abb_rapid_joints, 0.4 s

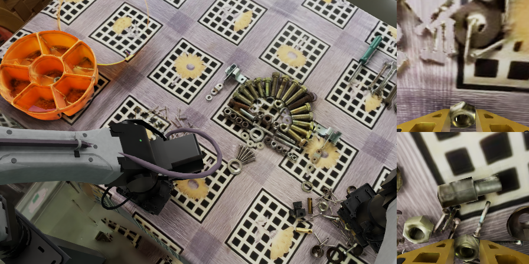R joints -4 127 96 -60 0 17, 415 -259 18, -1 0 -100, -36 -93 0, 17. L joints -34 97 53 -48 1 -40, 219 84 15, -3 1 -100, 11 -99 -1, 17. Camera 154 -91 749, 29 23 -93, 61 -79 0
T_ROB_R: MoveAbsJ [-4.1,126.7,95.9,-60.1,0.4,17.1], vmax, fine, tool0;
T_ROB_R: g_MoveTo 16.6;
T_ROB_L: MoveAbsJ [-34.0,97.1,53.2,-48.1,0.7,-39.8], vmax, fine, tool0;
T_ROB_L: g_MoveTo 16.9;

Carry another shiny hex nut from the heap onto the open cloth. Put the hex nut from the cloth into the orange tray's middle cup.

T_ROB_R: MoveAbsJ [-4.1,120.9,95.5,-60.9,0.3,17.0], vmax, fine, tool0;
T_ROB_R: g_MoveTo 10.9;
T_ROB_L: MoveAbsJ [-33.9,87.9,53.4,-49.3,0.8,-39.7], vmax, fine, tool0;
T_ROB_L: g_MoveTo 11.0;
